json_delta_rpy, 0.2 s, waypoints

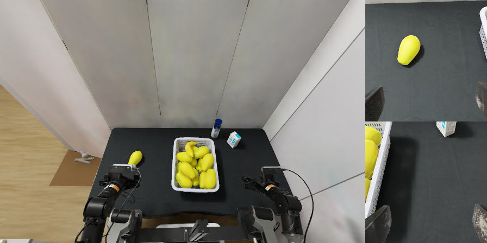R 148 -295 224, 67 8 -73, 4 -100 -7, 80. L 151 296 279, 73 -6 -68, -5 -100 4, 95. Camera -125 70 977, 64 -3 -76, -2 -100 3

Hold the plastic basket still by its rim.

{"right": {"position": {"x": 29.0, "y": 16.4, "z": -13.9}, "rotation": {"roll": 3.0, "pitch": 6.2, "yaw": 6.6}, "grip": 0.71}, "left": {"position": {"x": 43.8, "y": 1.1, "z": 19.4}, "rotation": {"roll": -1.0, "pitch": -0.4, "yaw": 2.3}, "grip": 0.93}}
